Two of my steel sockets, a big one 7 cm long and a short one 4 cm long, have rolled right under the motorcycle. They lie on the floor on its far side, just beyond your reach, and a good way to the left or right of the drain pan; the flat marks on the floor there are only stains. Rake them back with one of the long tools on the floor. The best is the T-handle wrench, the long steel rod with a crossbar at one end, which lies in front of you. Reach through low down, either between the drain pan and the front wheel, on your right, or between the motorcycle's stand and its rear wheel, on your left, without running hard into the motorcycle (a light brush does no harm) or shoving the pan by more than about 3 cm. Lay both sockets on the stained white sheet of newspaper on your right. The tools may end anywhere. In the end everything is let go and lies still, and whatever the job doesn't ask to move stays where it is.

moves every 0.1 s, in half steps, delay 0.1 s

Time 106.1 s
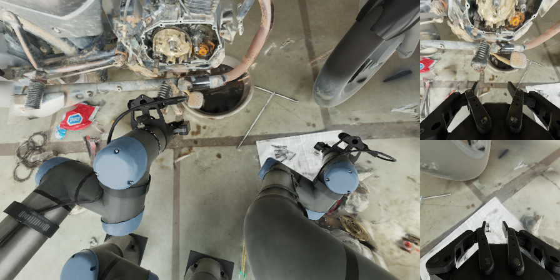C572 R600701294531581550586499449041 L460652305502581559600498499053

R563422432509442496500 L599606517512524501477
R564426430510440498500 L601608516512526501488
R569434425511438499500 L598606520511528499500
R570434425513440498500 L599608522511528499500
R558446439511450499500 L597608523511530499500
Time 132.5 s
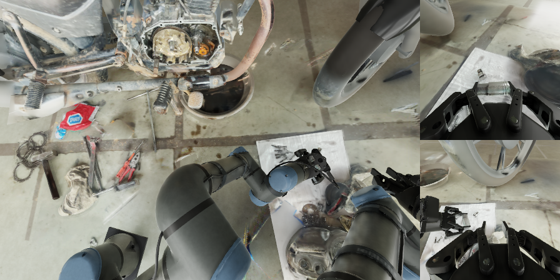C572 R620683273496574567600500506041 L587725287564571531543500410070

L504540498
L502524499
L500512500
hold
hold
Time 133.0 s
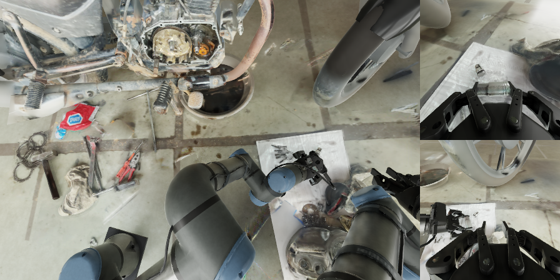C572 R620683273496574567600500506041 L588730287564571531543500410070

hold
hold
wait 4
L500500500500500500518
L500500500500500500518
L500500500500500500518
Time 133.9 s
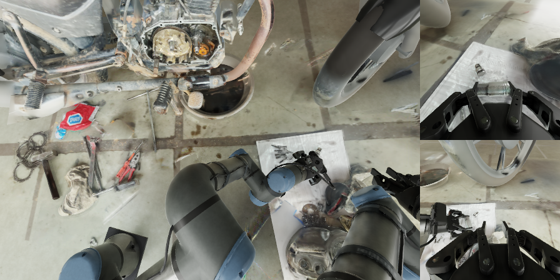C572 R620683273496574567600500506041 L588730287564571531543500410073

L500500500500500500515
hold
hold
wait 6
L500478500
L499454498
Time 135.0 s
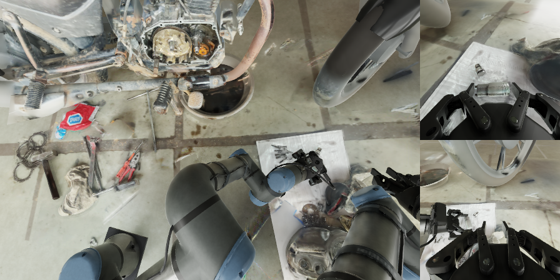C572 R620683273496574567600500506041 L588729287564571531543500410088

L482422491
L467408482
L442400472
L432398468
L438416472
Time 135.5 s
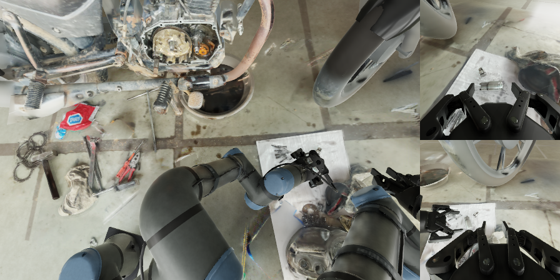C572 R620683273496574567600500506041 L579712283563571530543500410088

L454432478
L477464489
L491482495
L501496502
hold
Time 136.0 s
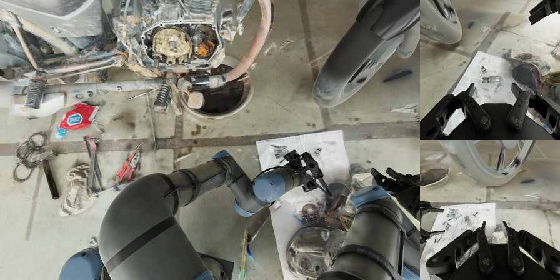C572 R620683273496574567600500506041 L573703280564571531543500410088

hold
hold
hold
hold
hold
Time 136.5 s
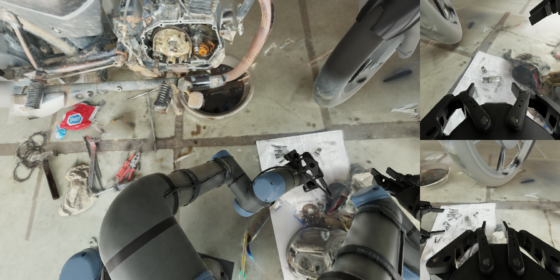C572 R620683273496574567600500506041 L573703280564571531543500410088

hold
hold
hold
hold
hold
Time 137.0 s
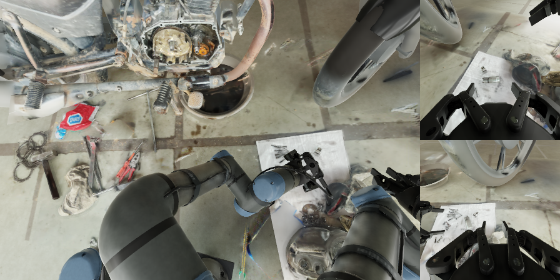C572 R620683273496574567600500506041 L573703280564571531543500410088

done
